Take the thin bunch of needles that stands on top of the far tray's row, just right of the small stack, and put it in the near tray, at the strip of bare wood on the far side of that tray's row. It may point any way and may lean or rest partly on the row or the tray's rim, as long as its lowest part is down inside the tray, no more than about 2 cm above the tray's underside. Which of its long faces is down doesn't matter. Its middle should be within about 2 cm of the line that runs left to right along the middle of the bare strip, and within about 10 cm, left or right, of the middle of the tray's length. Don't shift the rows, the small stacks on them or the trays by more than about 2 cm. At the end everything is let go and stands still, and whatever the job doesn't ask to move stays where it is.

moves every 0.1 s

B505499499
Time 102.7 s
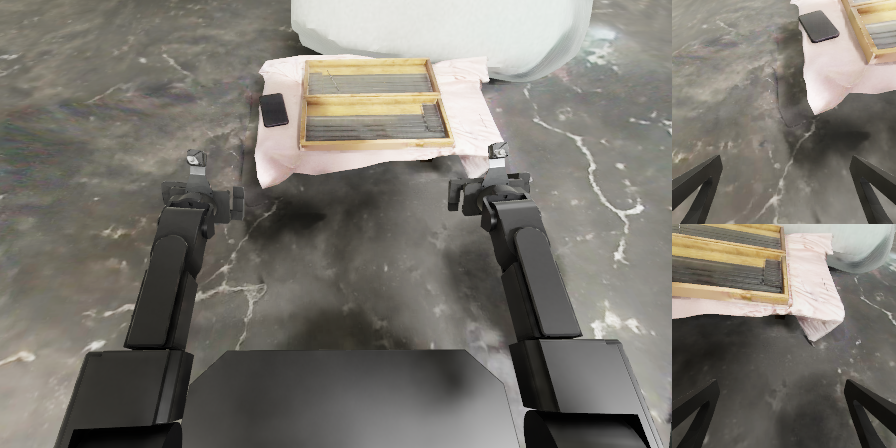C560 R580630352510552585598483499099e585608235 L438633348489555583599516503098e435609231

L501495503 B510498500
L501495503 B515497500
L500497502 B518496500
L500497502 B520496500
L500497502 B520496500
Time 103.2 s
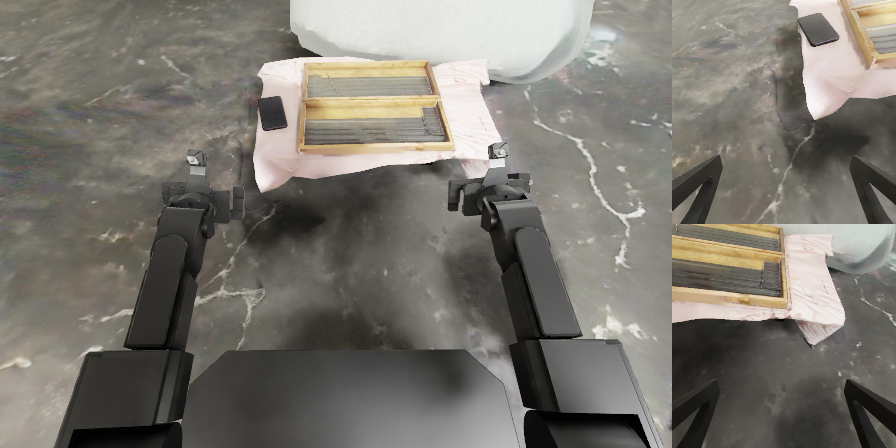C560 R580630352510552585598483499099e585608234 L438633348489555583599516503098e435609231

L500497502 B520496500
L501497502 B520495500
L501497502 B520495500
L501497502 B520495500
L500497502 B520495500
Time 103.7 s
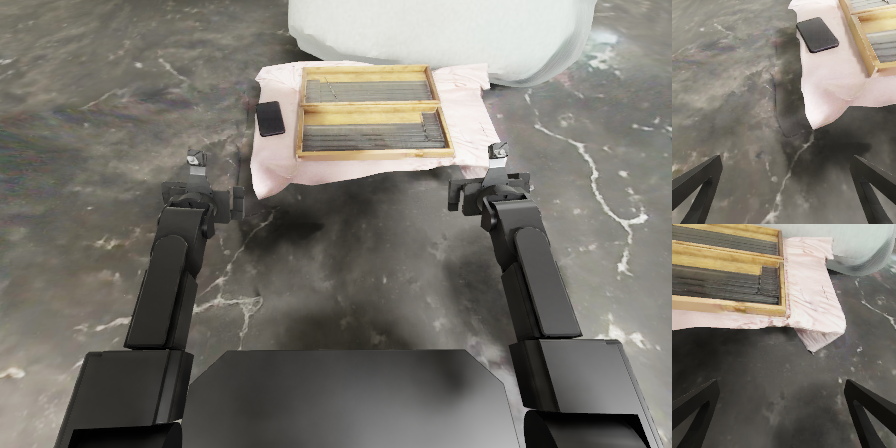C560 R580630352510552585598483499099e585608234 L438633348489555583599516503098e435609231

L500497502 B520496500
L500497501 B520496500
L501498501 B520496500
L500498501 B520496500
L500498501 B520495500
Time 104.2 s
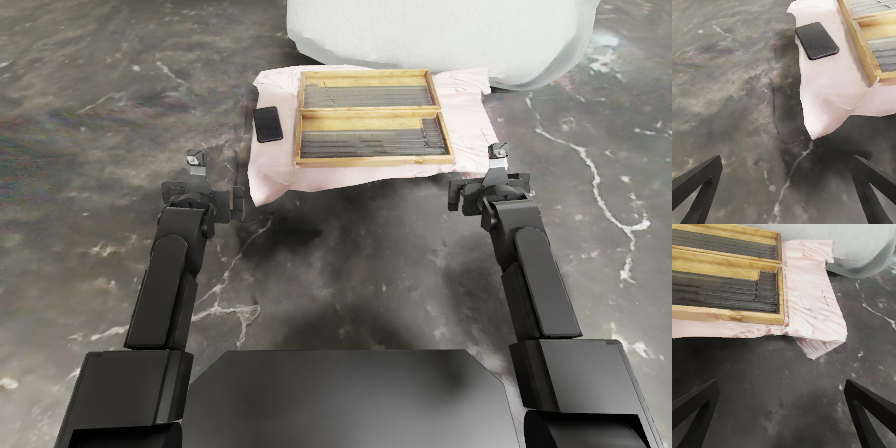C560 R580630352510552585598483499099e585608234 L438633348489555583599516503098e435609231

L500498501 B520495500
L500498501 B520495500
L500498502 B520495500
L500498502 B520496500
L500498501 B520496500
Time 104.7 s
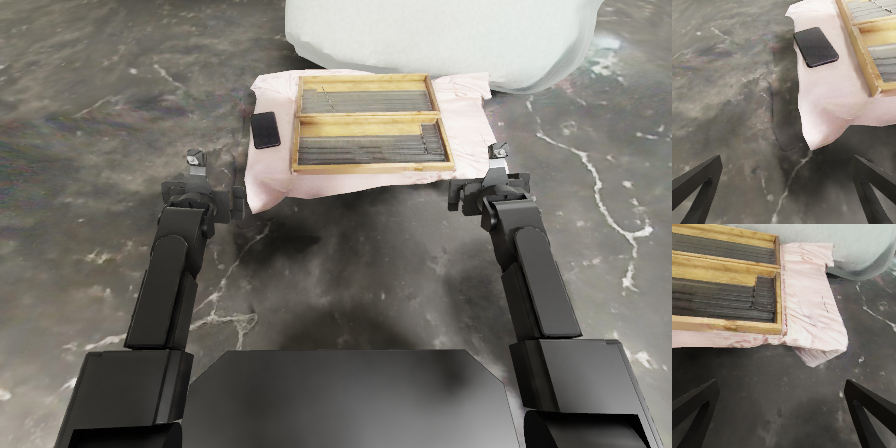C560 R580630352510552585598483499099e585608234 L438633348489555583599516503098e435609231

L500498501 B520496500
L500498501 B519496500
L500498501 B519495500
L500498501 B519495500
B520495500
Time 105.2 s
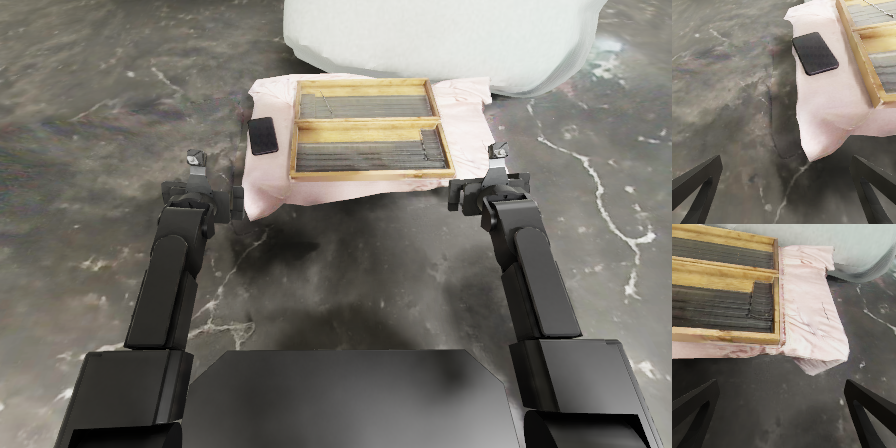C560 R580630352510552585598483499099e585608234 L438633348489555583599516503098e435609231

B520495500
B520496500
B520496500
B520496500
B520496500
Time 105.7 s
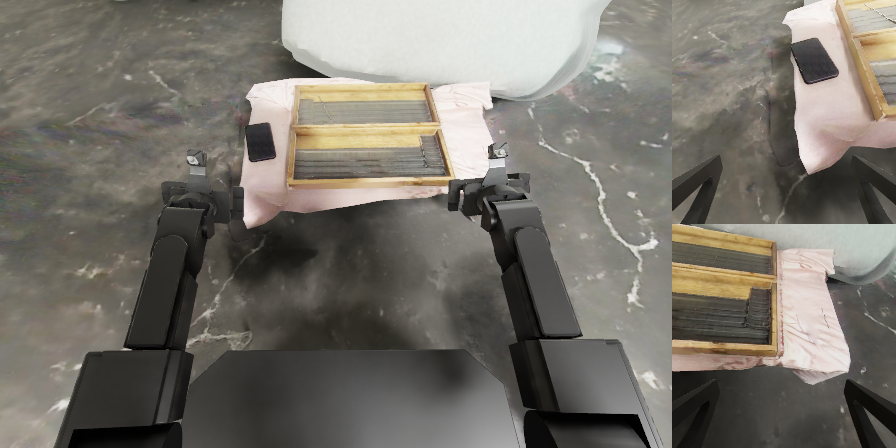C560 R580630352510552585598483499099e585608234 L438633348489555583599516503098e435609231

B520495500
B520495500
B520495500
B520495500
B520496500
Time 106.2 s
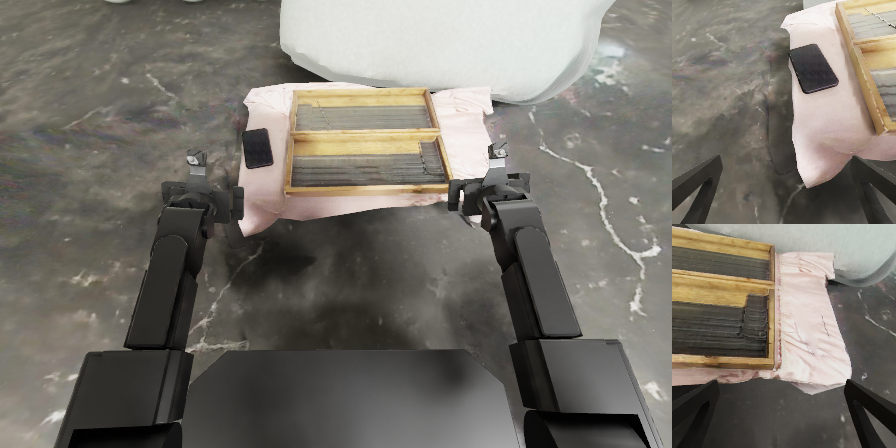C560 R580630352510552585598483499099e585608234 L438633348489555583599516503098e435609231

B520496500
B520496500
B520496500
B520495500
B520495500
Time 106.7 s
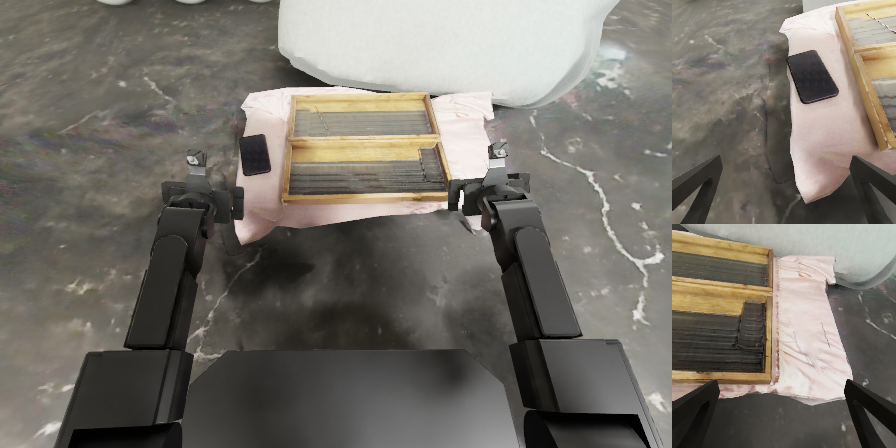C560 R580630352510552585598483499099e585608234 L438633348489555583599516503098e435609231

B520495500
B520495500
B520496500
B520496500
B520496500
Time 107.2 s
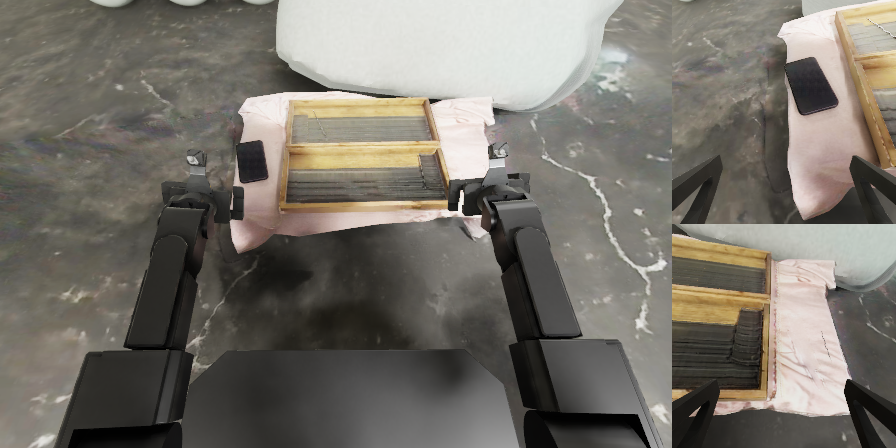C560 R580630352510552585598483499099e585608234 L438633348489555583599516503098e435609231

B520496500
B520495500
B520495500
B520495500
B520495500
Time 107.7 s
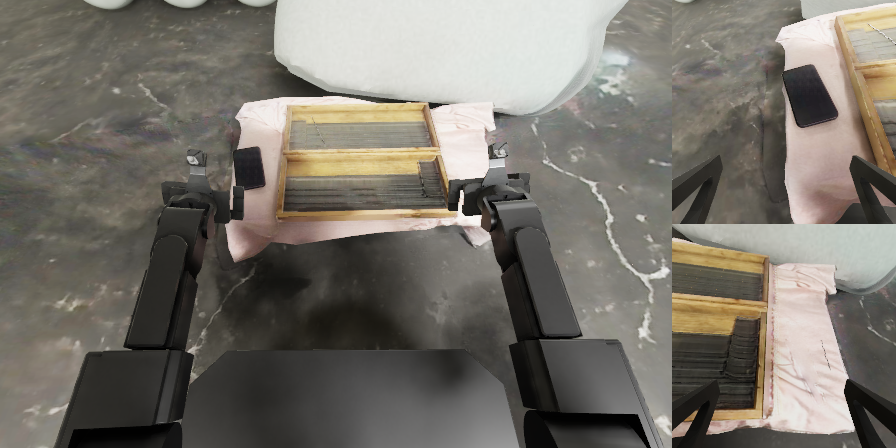C560 R580630352510552585598483499099e585608234 L438633348489554583599516503098e435609231

B519496500
B519496500
B519496500
B520496500
B520495500
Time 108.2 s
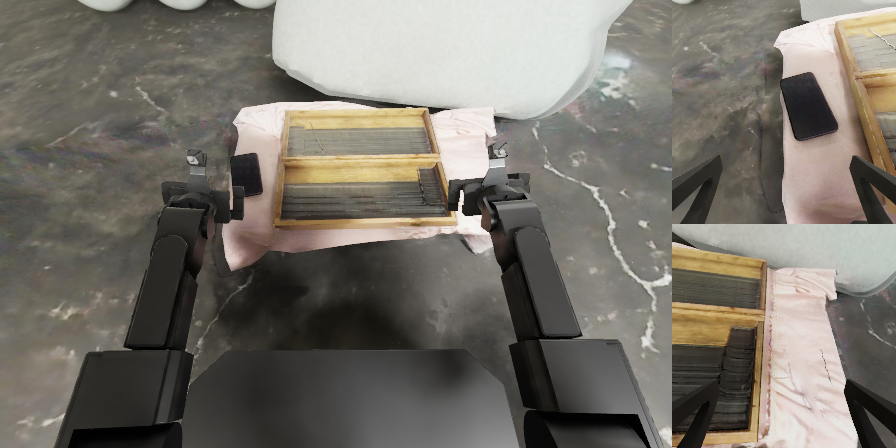C560 R580630352510552585598483499099e585608234 L438633348489554583599516503098e435609231

B520495500
B520495500
B520495500
B520496500
B520496500
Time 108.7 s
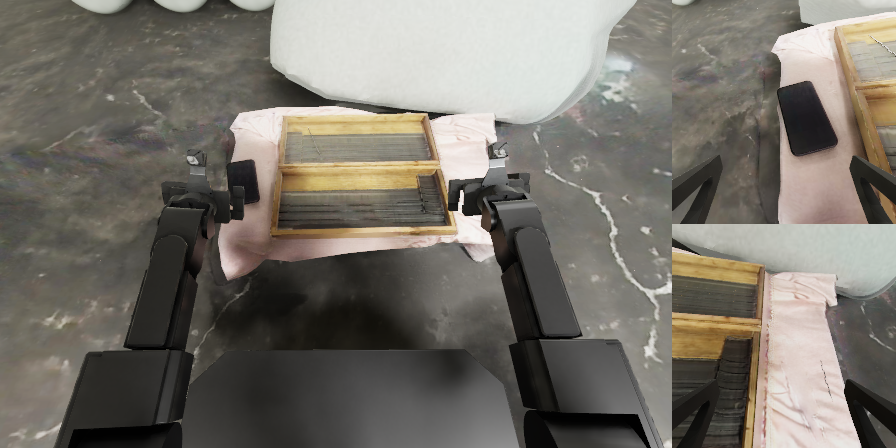C560 R580630352510552585598483499099e585608234 L438633348489554583599516503098e435609231

B520496500
B520496500
B520495500
B520495500
B520495500
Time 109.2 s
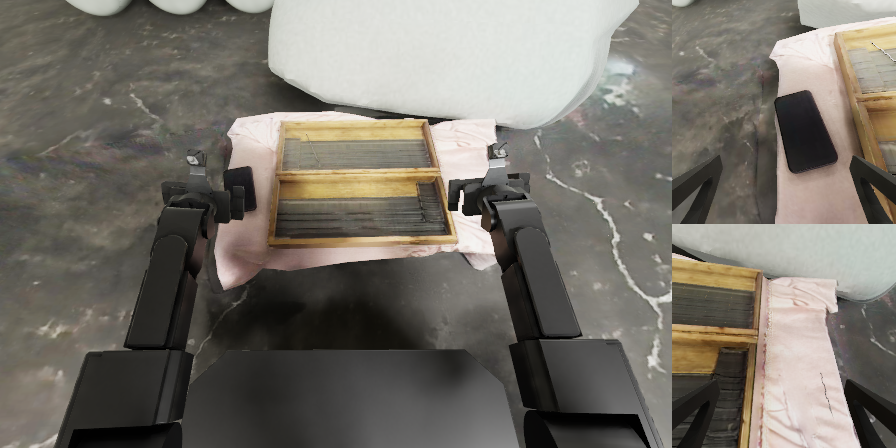C560 R580630352510552585598483499099e585608234 L438633348489554583599516503098e435609231

B520495500
B520496500
B520496500
B520496500
B520495500
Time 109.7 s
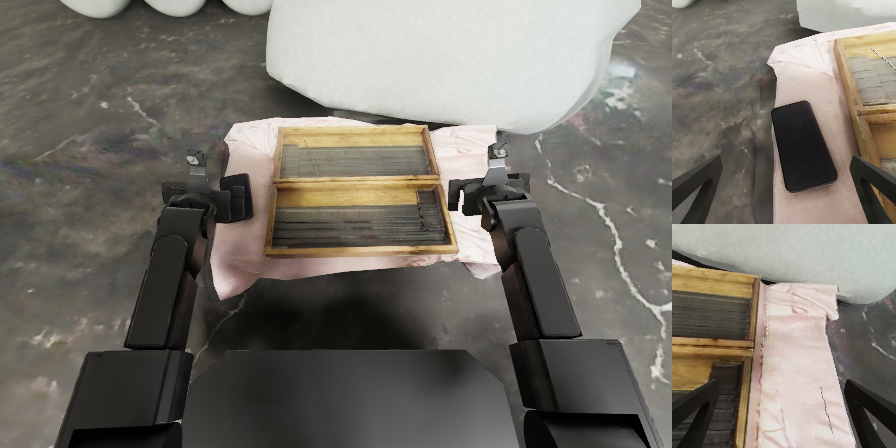C560 R580630352510552585598483499099e585608234 L438633348489554583599516503098e435609231

B520495500
B520495500
B520495500
B520496500
B520496500
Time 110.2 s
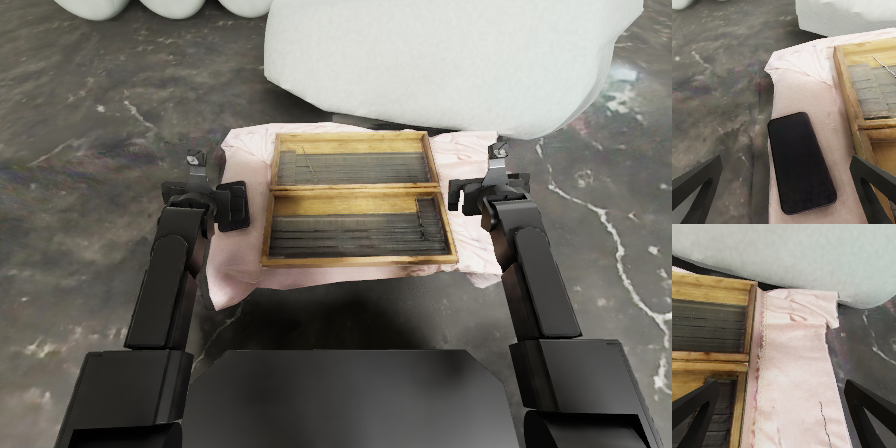C560 R580630352510552585598483499099e585608234 L438633348489554583599516503098e435609231

B520496500
B520496500
B520495500
B520495500
B520495500
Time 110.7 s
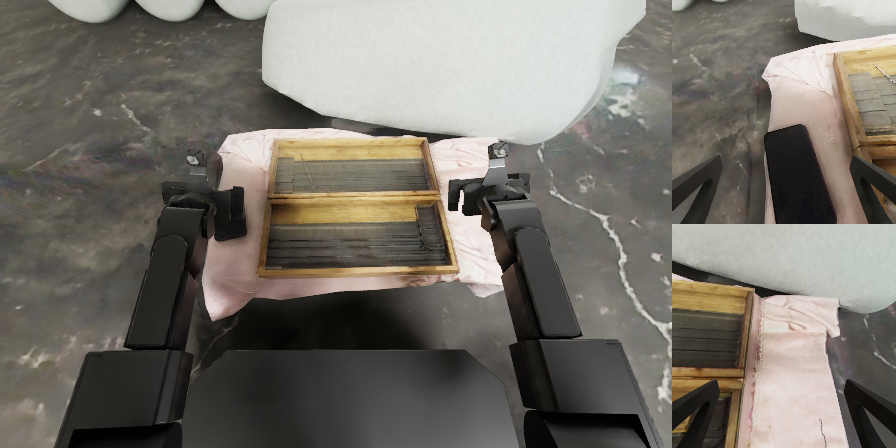C560 R580630352510552585598483499099e585608234 L438633348489554583599516503098e435609231

B520495500
B519496500
B519496500
B519496500
B520496499
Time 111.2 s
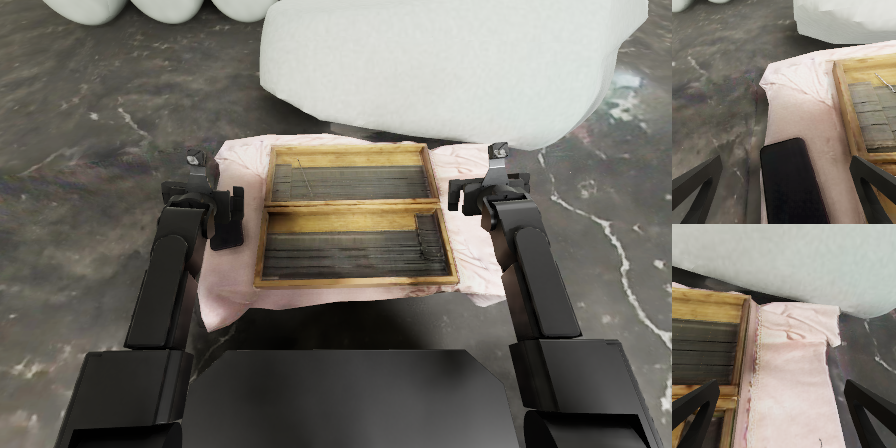C560 R580630352510552585598483499099e585608234 L438633348489554583599516503098e435609231

B520495499
B520495500
B520495500
B520495500
B520496500
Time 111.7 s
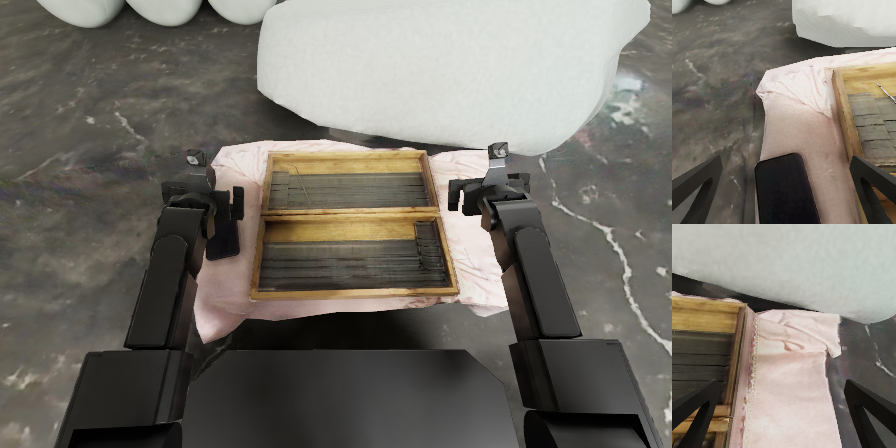C560 R580630352510552585598483499099e585608234 L438633348489554583599516503098e435609231

B520496500
B520496500
B520496500
B520495500
B520495500
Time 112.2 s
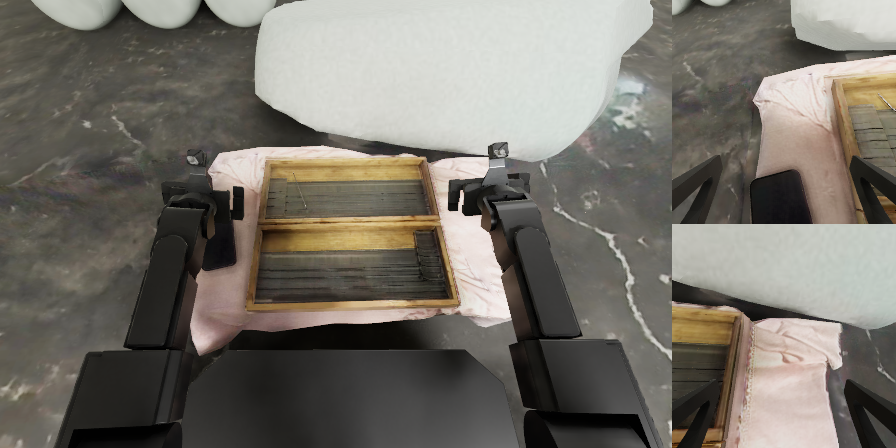C560 R580630352510552585598483499099e585608234 L438633348489554583599516503098e435609231

B520495500
B515496500
B510497500
B506498500
hold
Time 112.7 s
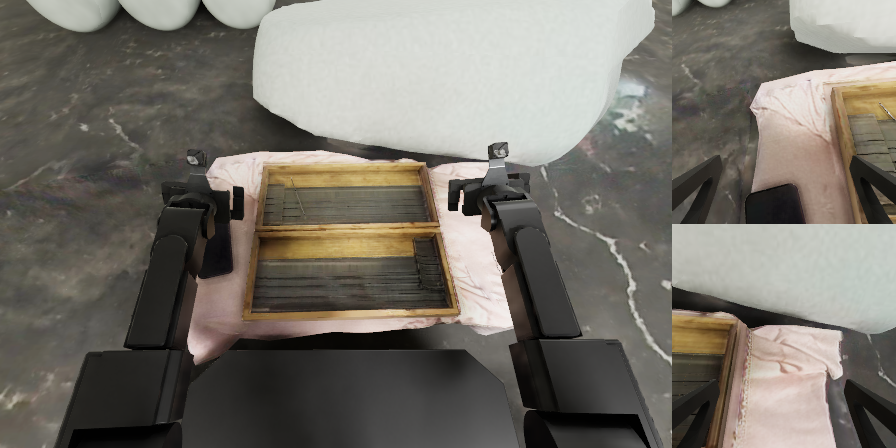C560 R580630352510552585598483499099e585608234 L438633348489554583599516503098e435609231

hold
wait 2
L512502504494497498491
L524504509488495495491
L540499518487495493484
L543501519486494493489
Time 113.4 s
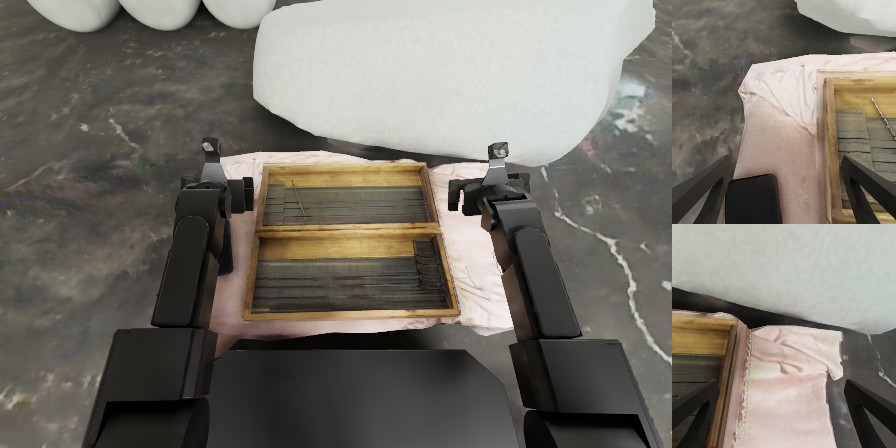C560 R580630352510552585598483499099e585608234 L446634351486569571599511509081e443609239

L527502512492497496494
L526506510491497496489
L527510509485494495489
L528508510490497495494
L529503515491497496488
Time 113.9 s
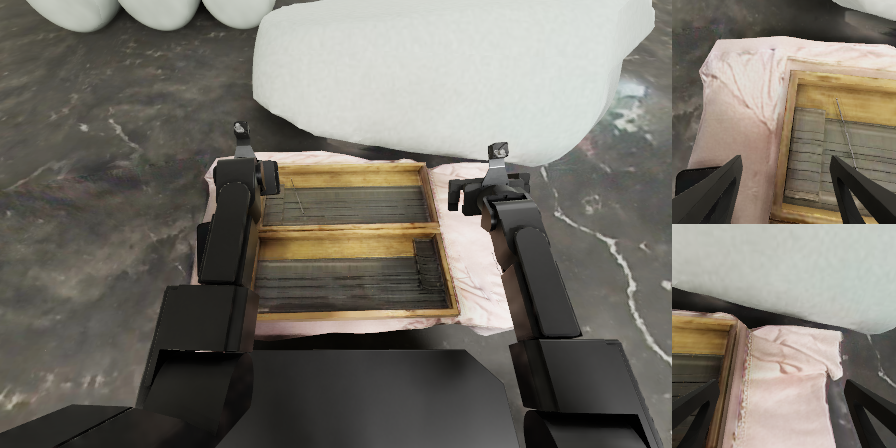C560 R580630352510552585598483499099e585608234 L458636355487582556599505516064e454608252

L526512510485493496488e512488534
L526511509490497495495e506490527
L529508511490499496489
L528515508485494495489
L527515506489497496494
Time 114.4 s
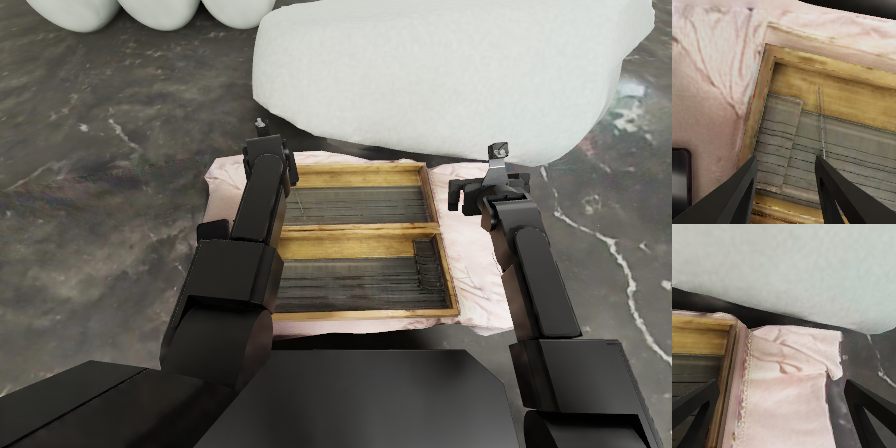C560 R580630352510552585598483499099e585608234 L470641359489593536597502525044e460602266

L520511508491498496492e505486525
L513516504490496496492e500485524
L510520503489498499495
L509513503492498499500
L510512501494498498500
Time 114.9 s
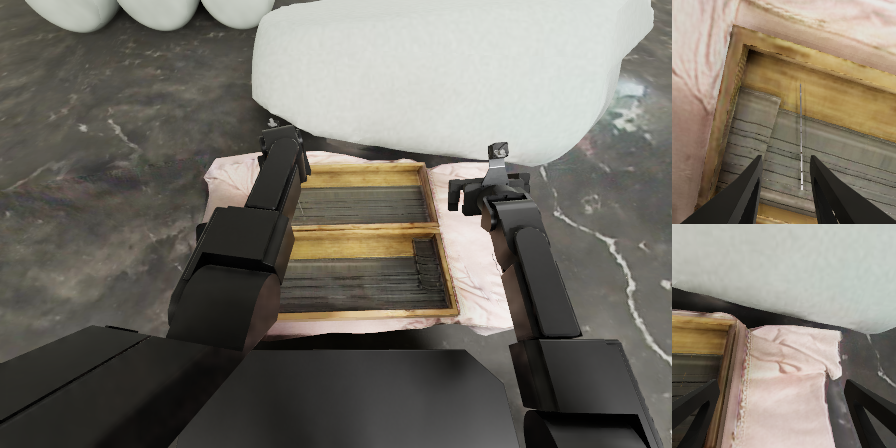C560 R580630352510552585598483499099e585608234 L475647362491597523595501530036e462596276

L510512499496499498500
L506511499497499499500e497493509
L505509500497499499500e495493510
L499506503498501502500
L496506503
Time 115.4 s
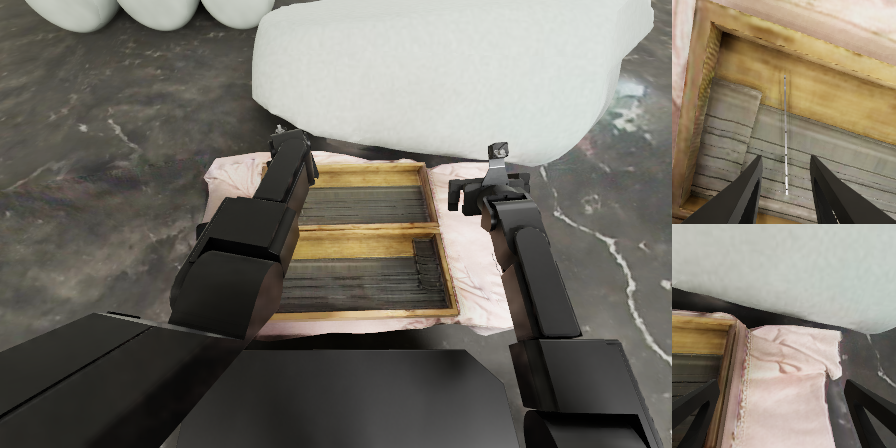C560 R580630352510552585598483499099e585608234 L479651362494598519595500532036e463594279

L498508501
L498506499
L499502499e496496505
Le496496504
L495498503
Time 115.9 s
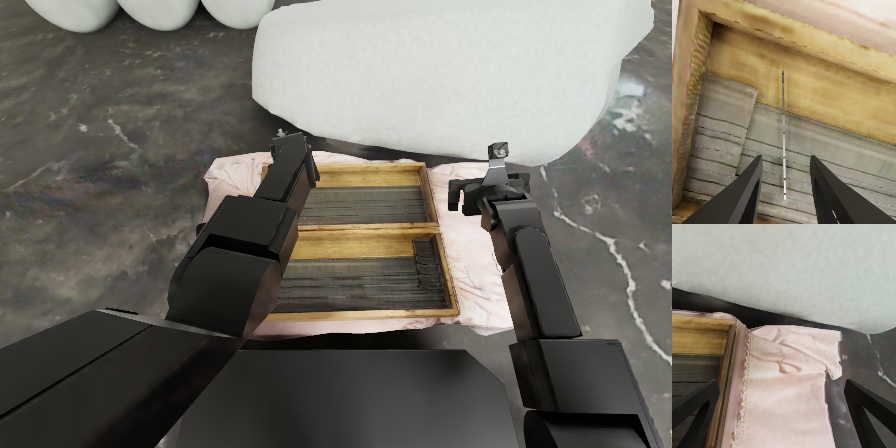C560 R580630352510552585598483499099e585608234 L480654361495598518595499532036e462593280

L496498503
L496498502
L496499502
L496499502
L496499502
L496499502
L496499502
L496499502
L496499502
L497499501
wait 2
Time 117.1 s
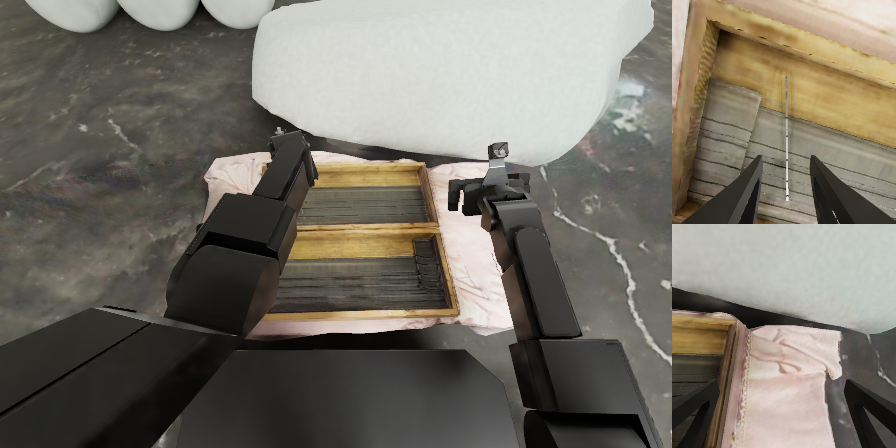C560 R580630352510552585598483499099e585608234 L479653362494598518595500532036e462592281

hold
L501505501499500500484
L502510502499499500484
L503509501499499499493
L505508498
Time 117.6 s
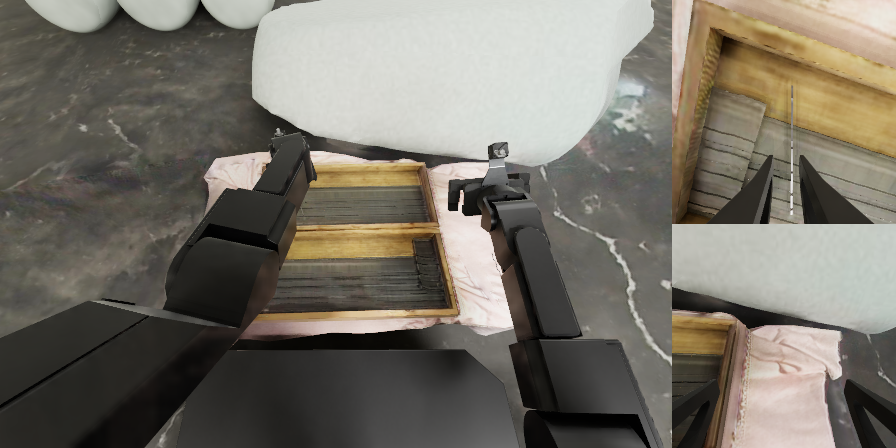C560 R580630352510552585598483499099e585608234 L477656363492598519594502533019e462591283

L506508498
L507507498e500495506
L508506499e500494507
L501505501
L498506499
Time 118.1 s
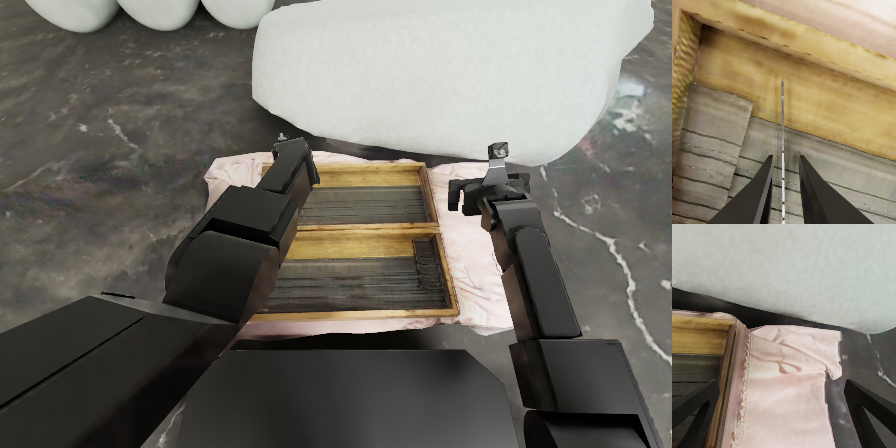C560 R580630352510552585598483499099e585608234 L479659363493598519594500533019e462589284

L500506498
L501503499
L501503498
L502503497
L502503497
L502503497
L502503497
L502503497
L502503497
L501502498
L501502498
L501501499
hold
hold
L501501498
L501501498
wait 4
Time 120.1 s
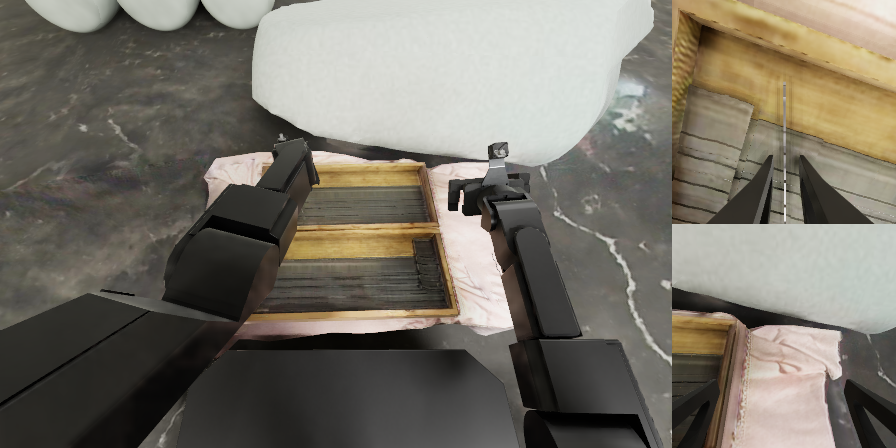C560 R580630352510552585598483499099e585608234 L479659363493598519594500533019e462589285

L501499501500500500480
L501499501500500500480
L500500500500500500493
hold
hold
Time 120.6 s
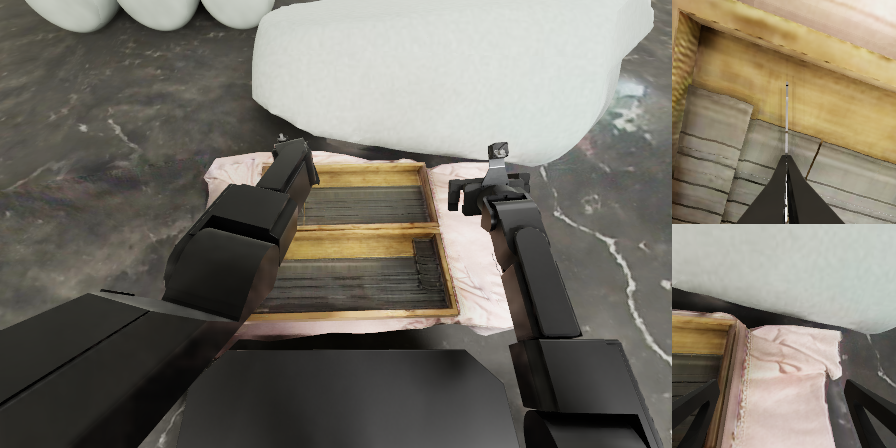C560 R580630352510552585598483499099e585608234 L479659363493598519594500533000e462589285

hold
L500493500
L500486500
L505473504
L508465505503500502500
L506474507504501501500
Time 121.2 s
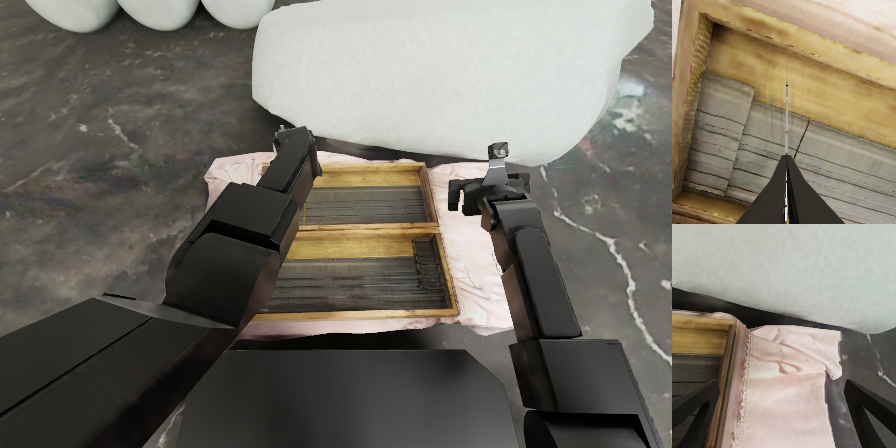C560 R580630352510552585598483499099e585608234 L481651363494599516594501534000e462590284

L505487506504501500500
L501497501
Le497499501
hold
L498498502
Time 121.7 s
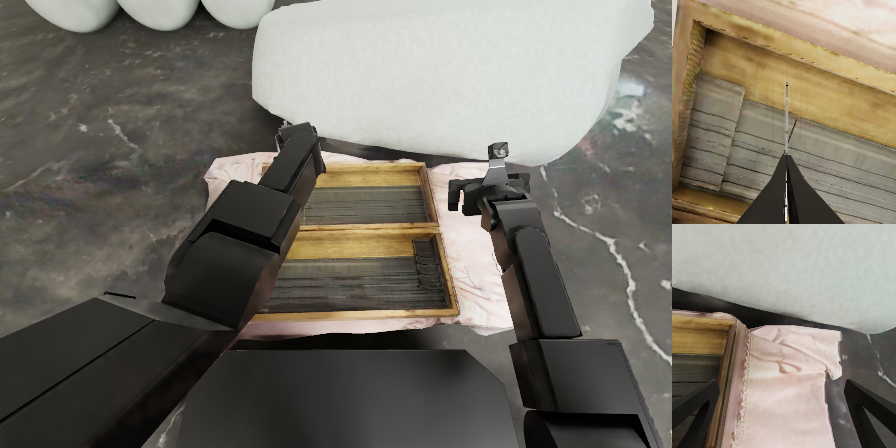C560 R580630352510552585598483499099e585608234 L483649363494598517594500533000e461590284

L496497503
L496497502
L496497502
L497497502
L497497503
L497497503
L497497502
L501496496501509501500
L504496491501517501500
L503497488502519501500
L503497487502519501500
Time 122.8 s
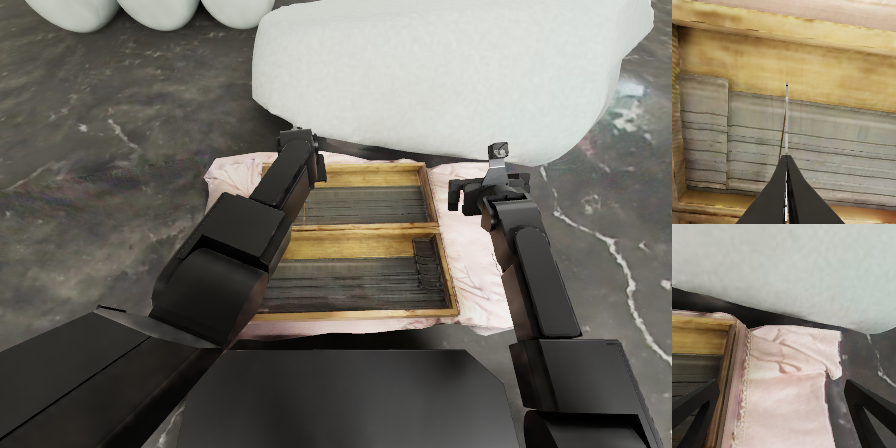C560 R580630352510552585598483499099e585608234 L485650358498599516599500511000e457593280

L505493489503519501500
L507492490503520501500e478504492
L508494488503520500500e477502494
L504495488503520502500
L506497486502519500500
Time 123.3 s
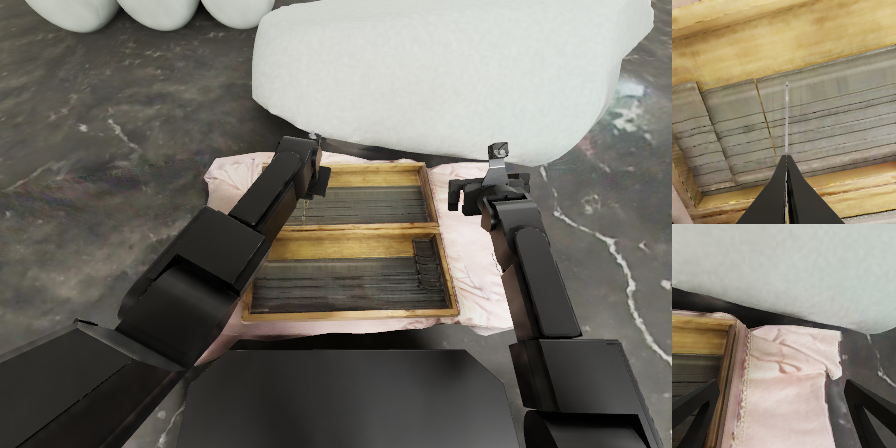C560 R580630352510552585598483499099e585608234 L489648352504598517597500475000e447595276

L509497486501520500500
L508496486501520500500
L507496486502519500500
L507497485502519500500
L508499484501520500500
